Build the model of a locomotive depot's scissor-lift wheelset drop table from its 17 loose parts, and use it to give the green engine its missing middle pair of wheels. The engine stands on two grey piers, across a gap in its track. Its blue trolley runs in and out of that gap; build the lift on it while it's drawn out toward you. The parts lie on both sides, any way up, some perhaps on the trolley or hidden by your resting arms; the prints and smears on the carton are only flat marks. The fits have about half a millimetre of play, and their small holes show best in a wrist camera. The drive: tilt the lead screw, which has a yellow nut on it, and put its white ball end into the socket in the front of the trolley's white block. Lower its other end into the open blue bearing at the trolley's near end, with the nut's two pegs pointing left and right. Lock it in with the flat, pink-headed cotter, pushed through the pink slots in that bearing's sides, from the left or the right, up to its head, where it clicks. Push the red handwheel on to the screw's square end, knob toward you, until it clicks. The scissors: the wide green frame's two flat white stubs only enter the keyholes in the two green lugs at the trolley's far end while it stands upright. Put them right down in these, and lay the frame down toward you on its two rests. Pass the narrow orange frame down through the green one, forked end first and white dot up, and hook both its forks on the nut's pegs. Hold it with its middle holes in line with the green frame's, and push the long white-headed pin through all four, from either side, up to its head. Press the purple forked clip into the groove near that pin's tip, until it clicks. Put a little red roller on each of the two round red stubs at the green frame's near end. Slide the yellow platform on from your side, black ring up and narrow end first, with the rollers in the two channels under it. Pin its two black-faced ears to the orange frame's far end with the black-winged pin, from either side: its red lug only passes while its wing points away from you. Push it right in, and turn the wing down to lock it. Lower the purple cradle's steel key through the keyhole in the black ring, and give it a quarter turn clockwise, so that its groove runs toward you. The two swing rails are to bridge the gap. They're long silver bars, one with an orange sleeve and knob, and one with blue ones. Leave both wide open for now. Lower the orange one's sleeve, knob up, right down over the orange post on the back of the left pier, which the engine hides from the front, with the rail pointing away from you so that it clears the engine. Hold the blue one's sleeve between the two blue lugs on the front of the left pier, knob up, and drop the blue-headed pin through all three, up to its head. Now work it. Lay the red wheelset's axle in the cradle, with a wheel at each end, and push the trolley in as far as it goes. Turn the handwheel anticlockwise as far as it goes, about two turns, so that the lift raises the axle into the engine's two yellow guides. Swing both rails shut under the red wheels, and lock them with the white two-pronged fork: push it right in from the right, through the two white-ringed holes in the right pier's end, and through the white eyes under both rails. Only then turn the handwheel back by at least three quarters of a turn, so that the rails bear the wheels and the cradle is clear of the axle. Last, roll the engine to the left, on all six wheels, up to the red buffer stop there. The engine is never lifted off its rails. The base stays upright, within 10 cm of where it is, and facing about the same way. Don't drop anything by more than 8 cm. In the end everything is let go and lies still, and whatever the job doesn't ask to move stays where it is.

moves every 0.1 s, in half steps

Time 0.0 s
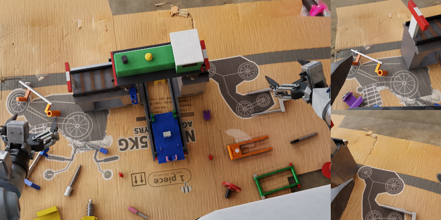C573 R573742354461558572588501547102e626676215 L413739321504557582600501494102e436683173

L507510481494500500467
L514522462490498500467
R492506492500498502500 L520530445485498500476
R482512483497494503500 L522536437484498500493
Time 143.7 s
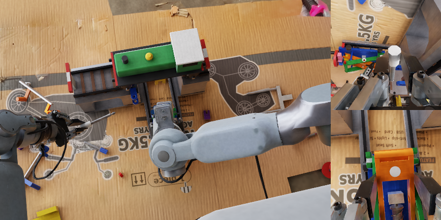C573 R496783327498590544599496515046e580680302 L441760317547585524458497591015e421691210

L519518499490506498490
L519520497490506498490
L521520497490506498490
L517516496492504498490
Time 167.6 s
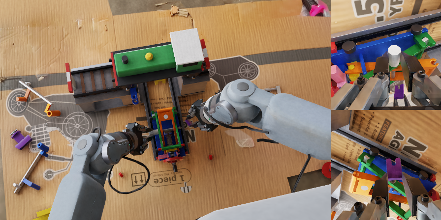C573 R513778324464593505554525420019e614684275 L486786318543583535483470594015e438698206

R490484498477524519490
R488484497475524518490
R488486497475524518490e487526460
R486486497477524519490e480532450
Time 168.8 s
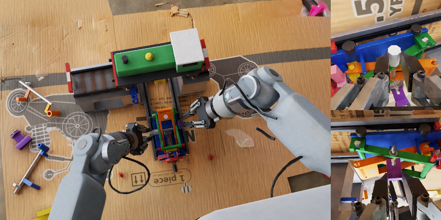C573 R506774321438578490519502402019e605694258 L486786318543583535483470594015e438698206

R497510497495504503490
R502506500
Re490506491
Re490506491
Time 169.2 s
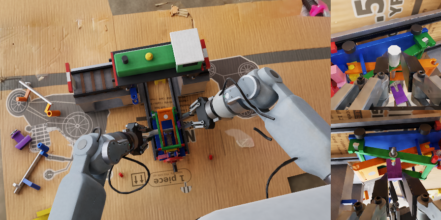C573 R506775321437577489518501402019e601696255 L486786318543583535483470594015e438698206

hold
hold
hold
R502502500500502500490
R504504501
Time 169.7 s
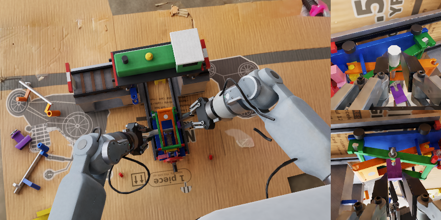C573 R506776321437577489517500401019e601697254 L486786318543583535483470594015e438698206

Re480510481
Re480510483
hold
hold
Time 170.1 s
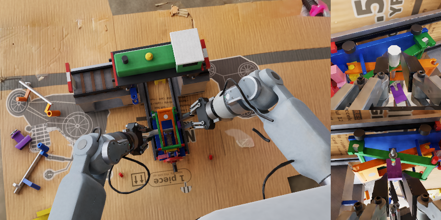C573 R506776321437577490517501401019e598698253 L486786318543583535483470594015e438698206

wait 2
R500502500499502498490
R500504498500502494490
R498504500
R496504499e479508486
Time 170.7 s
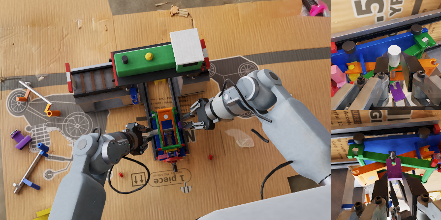C573 R506777321439579490516500401019e598698252 L486786318543583535483470594015e438698206

R496508499e477510486
R494508499
R500512500
R500510502
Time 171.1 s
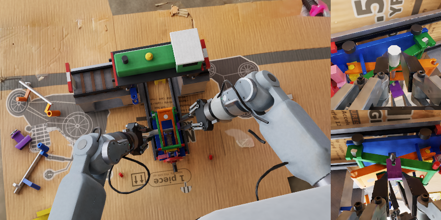C573 R506778320439578490516500401019e595699251 L486786318543583535483470594015e438698206

R500512502
R501516502
R502512500
R502506500
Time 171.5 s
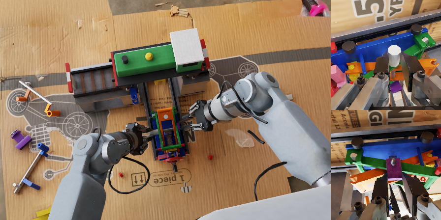C573 R505780321439578490516500401019e594699251 L486786318543583535483470594015e438698206

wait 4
R502504499
R502504499
R502506499
R503508497
R503510497
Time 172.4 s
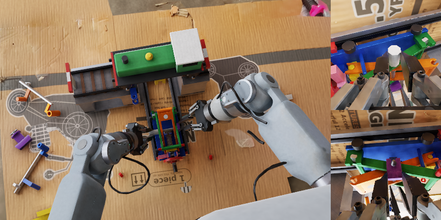C573 R505781321439578490516500401019e594699251 L486786318543583535483470594015e438698206

R500500500
hold
hold
hold
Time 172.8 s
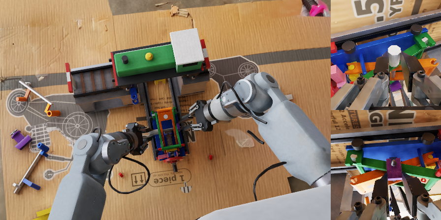C573 R505781321439578490516500401019e594699251 L486786318543583535483470594015e438698206

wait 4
R500502500500500500514
R500502500500500500510
R500500500500500500508
hold
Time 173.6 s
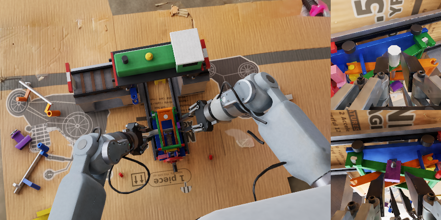C573 R506781321439579490516500401028e594699251 L486786318543583535483470594015e438698206

hold
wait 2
R506488501
R514478501
R532464506
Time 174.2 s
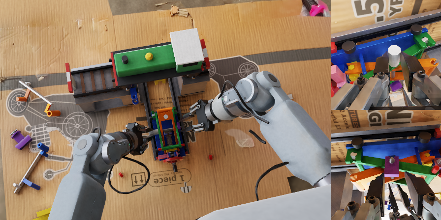C573 R507778320439579490516500401028e595699251 L486786318543583535483470594015e438698206

R541452508
R529468509
R509488506
hold
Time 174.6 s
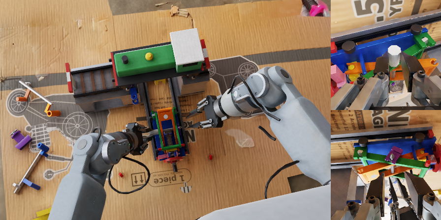C573 R512773322439579490516500401028e599698250 L486786318543583535483470594015e438698206

hold
hold
L500500500500500502514
L500500500500500502510
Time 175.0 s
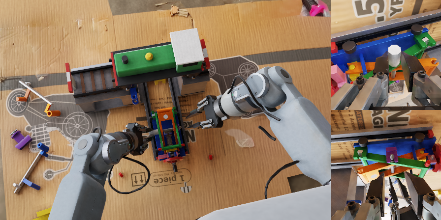C573 R512773322439579490516500401028e599698250 L487786317543584534483470594019e438698206

L500500500500500500508
hold
L498500501
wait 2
L490490498
L485478492
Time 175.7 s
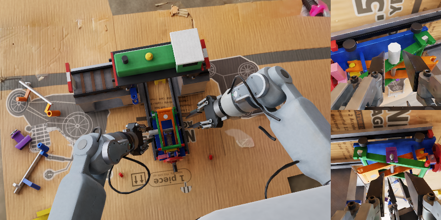C573 R512773322439579490516500401028e599698250 L486784317543583535483470594024e437697205

L479460484
L477450478
L483466487
L495486495
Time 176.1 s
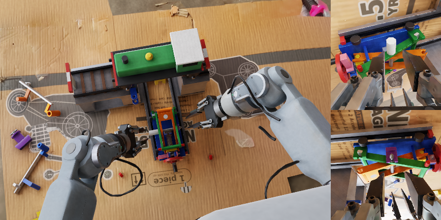C573 R512773322439579490516500401028e599698250 L482777315543583535483469594024e434695201

L503498497
hold
hold
hold
R511488497500500500534 L500484492504504501540
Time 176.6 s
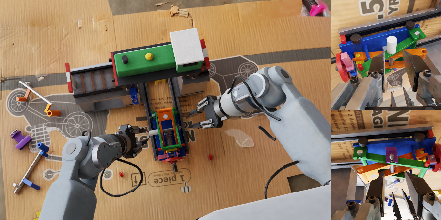C573 R512773321439579490516500401033e600698250 L482777314543583535484469594029e433695201

R524476494500500500534 L497468487509508504540
R539498483503500497524 L501472486517514506540
R547526469503502495507 L509484488523518508540
R539534467500500494500 L510496484517516506537
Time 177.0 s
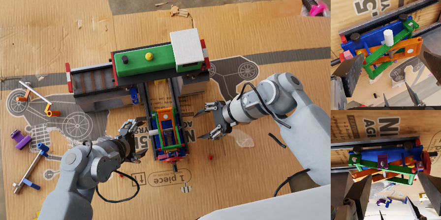C573 R519774317440580491515500401061e604696245 L482772312543581541494457590084e430692195

R541534467500500494500e507498463 L515498483515516506525
R543538468501502494500e507496456 L513498489518516509511
R541540461500502494500 L516500485517516506500
R540540463501502494500 L517500484517516506500
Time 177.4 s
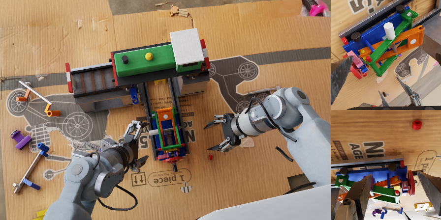C573 R526781310444582492514500401061e606695238 L484772310543577547506446584101e427689192

R546542466501502494500 L512500484520518509500
R542538465500500494500 L516500485517516506500
R536534472501500494500 L517500482517518506500
R535532474501502494500e500496469 L517498484522522510500
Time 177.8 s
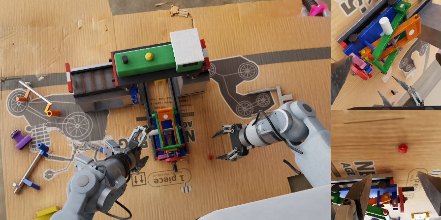C573 R534788304447584493514501401061e609693232 L486771309544573552520435573101e424686189

R534530473e495498470 L518502478526524511500
R524524479 L522502479526524511500
R513514489 L519506474524524510500
R507506496 L520502478524524510500
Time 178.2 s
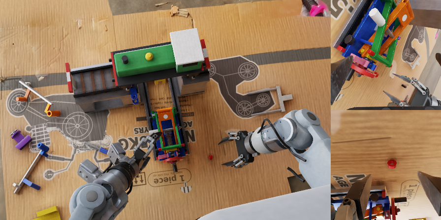C573 R537791301447585493513500401061e609693229 L490770306548565559537424554101e420683186

L518504478524524510500
L520502478524524510500
L516506477524524510500
L516504479526524511500e477488511
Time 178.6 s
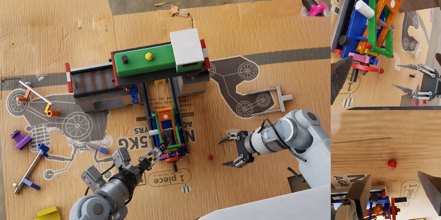C573 R537791301447585493513500401061e609693229 L494770302554557562550419531101e417680187

L516506479526524511500
L517502482526524511500
Re491504496 L509504488513512507500
Re489504495 L507504489511510507500
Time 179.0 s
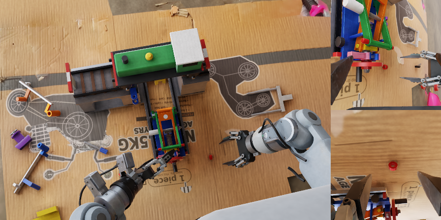C573 R538791301448585494513501401061e608693228 L496770300559551563558420511101e414679188

R496500499 L510500492517516506500
L509502488517516506500
L506504491516514508500
L511502488516516508500
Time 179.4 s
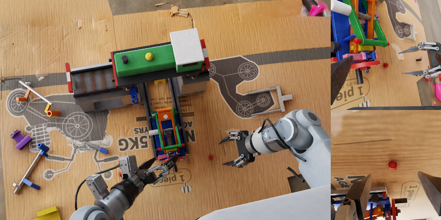C573 R538792301448585493513500401061e608693228 L498769298563546562563422494101e413679190

L511502490517516506500
L503502495509508504500
L499504498
hold
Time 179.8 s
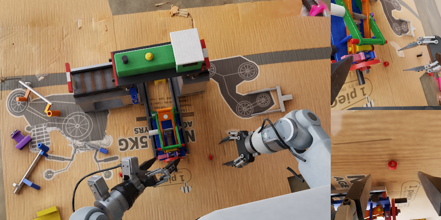C573 R538792301448585493513500401061e608693228 L499770297565545562564424487101e412679191

hold
hold
R496504499500500498476
R492510498501500496476
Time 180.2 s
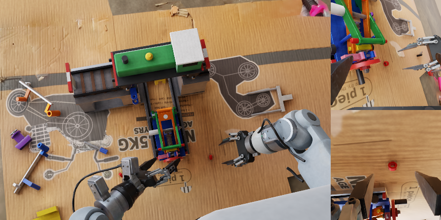C573 R538792301449586494513500401048e607693228 L499770297565545562564424487101e412679191

R490510500500502498484
R490510500
R492512500
R492512498500500498500
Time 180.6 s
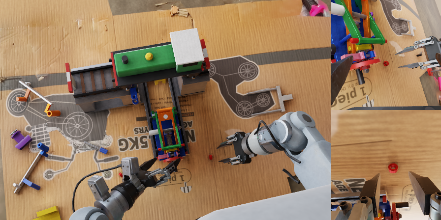C573 R536794301449586494512501401038e606694228 L499770297565545562564424487101e412679191

R492510498
R490512500
R492512500499500498500
R490512500
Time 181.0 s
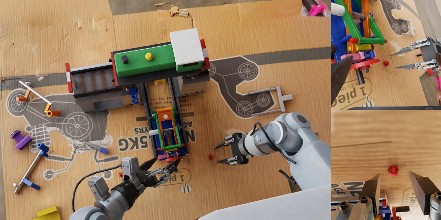C573 R535797301450587494512500401038e604695229 L499770297565545562564424487101e412679191

R490510500
R492510498
R492512498
R492514500
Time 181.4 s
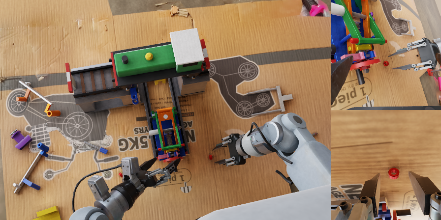C573 R533799300450587494512500401038e603695229 L499770297565545562564424487101e412679191

R492512500
R492510500
R490512500
R492508498
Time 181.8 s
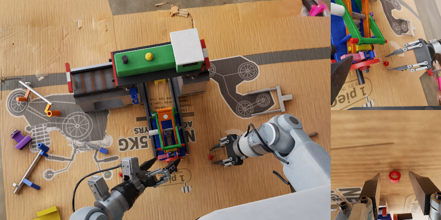C573 R532801300450587494512500401038e601696230 L499770297565545562564424487101e412679191

R496502499
hold
hold
R498500501502502499461
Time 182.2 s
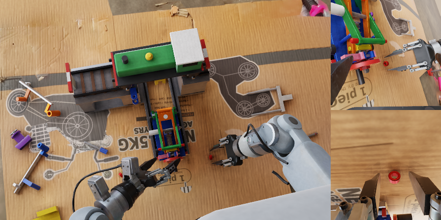C573 R532801300451587494512500401033e601696230 L499770297565545562564424487101e412679191

R498500501502502499461
R499498498500500500473
R500498500500500500486
R500500500500500500486
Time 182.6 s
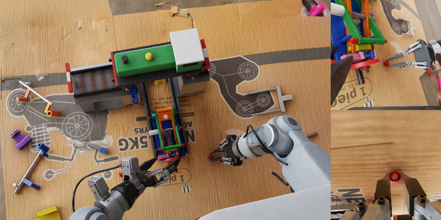C573 R532801300451587494512500401015e601696230 L499770297565545562564424487101e412679191

R500500500500500500486
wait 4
R503480503
R505460503
R484438515504498501490
R461426523506496500490
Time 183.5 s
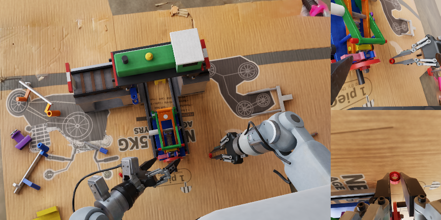C573 R530793301451587494512500401015e603695229 L499770297565545562564424487101e412679191

R439422530508494500490
R428424533510492502490
R438448524507494504490e495506528
R459472516506496501490e500502525
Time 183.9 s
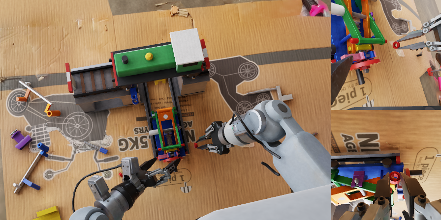C573 R518781306450587497516506401015e601697233 L499770297565545562564424487101e412679191

R478488507
R482488508
R486490507
R487498503
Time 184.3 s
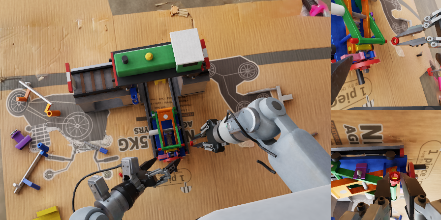C573 R515779307451587497517506402015e600697235 L499770297565545562564424487101e412679191

R488508499
R488512499e501500511
R490514500e503500511
R496510499
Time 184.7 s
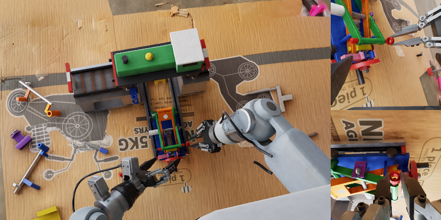C573 R513780307451587497517507402015e600697236 L499770297565545562564424487101e412679191

R500506500
hold
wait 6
R498500500501500494490
R498500500502500490490
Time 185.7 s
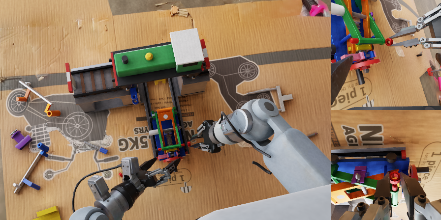C573 R514782307454589498517506402015e600698237 L499770297565545562564424487101e412679191

R490496498502498490490
R492496500503500488490
R492496500501500494490
R492494500e504498509
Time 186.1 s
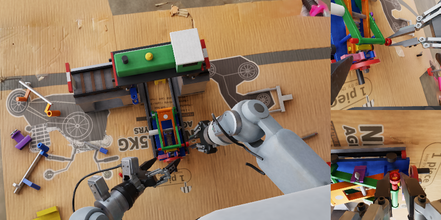C573 R512782307459591499517506402015e598698238 L499770297565545562564424487101e412679191

R498496500e506498508
hold
hold
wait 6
R498500500499500504490
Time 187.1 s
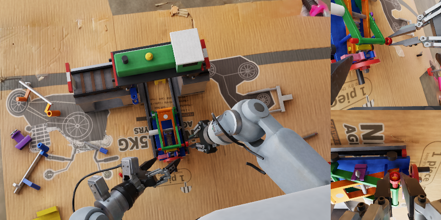C573 R512781307458591499517507402015e599698239 L499770297565545562564424487101e412679191

R496500499500500508490
R500502502
R500504500
R494502500
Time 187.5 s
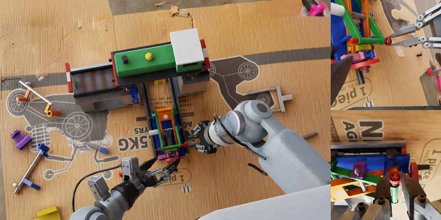C573 R512781307456590499517507402015e600698238 L499770297565545562564424487101e412679191

R492502500
R486500499
R484500498
R486500499e501500511
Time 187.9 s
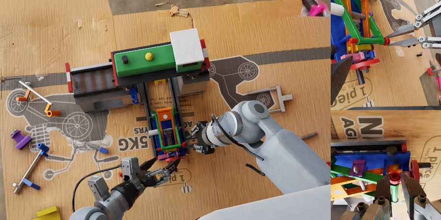C573 R510781307456590499517507402015e599698238 L499770297565545562564424487101e412679191

R492500500e506498510
hold
hold
hold
R498502500500500502514
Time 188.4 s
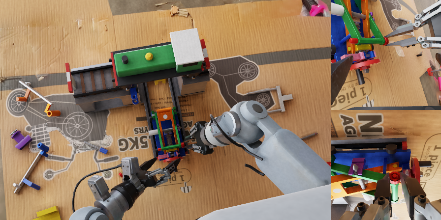C573 R509781307455590499517507402015e599698239 L499770297565545562564424487101e412679191

R498500500500500502510
R500500500500500500507
hold
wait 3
R506488500
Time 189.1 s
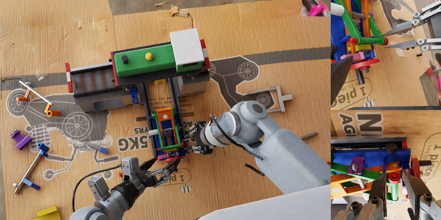C573 R509781307455589499517507402023e600698239 L499770297565545562564424487101e412679191

R512476501
R522458503
R526444502
R516462502
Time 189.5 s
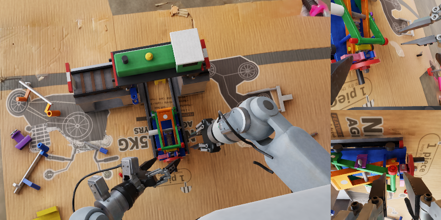C573 R513773307456590499517507402023e604696239 L499770297565545562564424487101e412679191

R504486501
hold
hold
hold
hold
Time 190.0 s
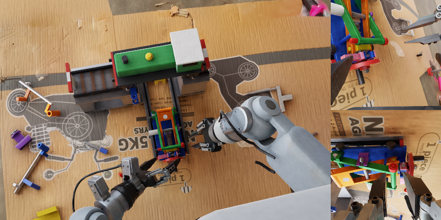C573 R514773307455589499517507402023e605696238 L499770297565545562564424487101e412679191

R503484497506496501540
R507470498512490501540
R503476497520482501540 L482506491503510511461
R497488495526476502540 L463512484505518522461
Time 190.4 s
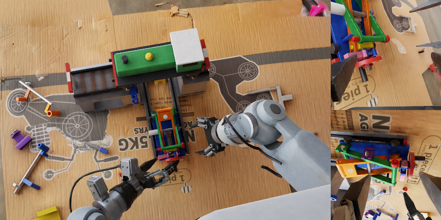C573 R515769307454589505525518405071e609693237 L497771295565547559568428483083e410677191

R494500484528474505536 L450516485506520526470
R495504486528476503524 L454514484506520526489
R496508484526476502510 L455514481505520528500
R492506483526474502500 L455512482505522528500
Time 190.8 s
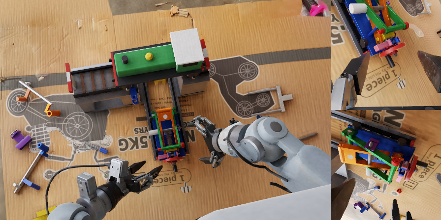C573 R514769306450586515541538417100e615689233 L486774292563558552577444469063e403671194

R494506484528474503500 L455512482505522528500
R494506484528474503500 L452514484505522528500
R496508484526476502500e534476504 L455514481504522526500
R494508484526476502500e533476508 L453514482506520526500
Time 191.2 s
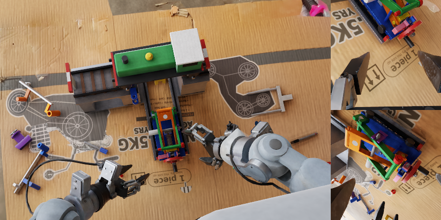C573 R512769305445580524553555435100e622685232 L476777288557569545581462455063e397665197

R496510483527474501500 L452514484505520528500
R496512483526474502500 L453514480505522528500e475470518
R496512484526474502500 L454512484505522528500e477470519
R500514484527474501500 L453514482505522528500
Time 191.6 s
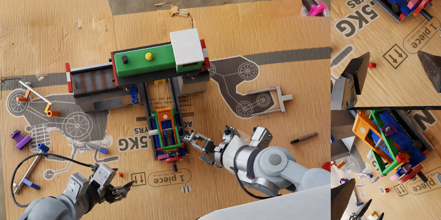C573 R511770303439573529561568459100e627681234 L466780284548578540578481441063e393660199

R498512483527476501500 L455514482506522526500
R498514483524478502500 L457514481504520526500
R499512487514484501500 L474508489502512515500
R502512490513486499500 L482504491501510511500
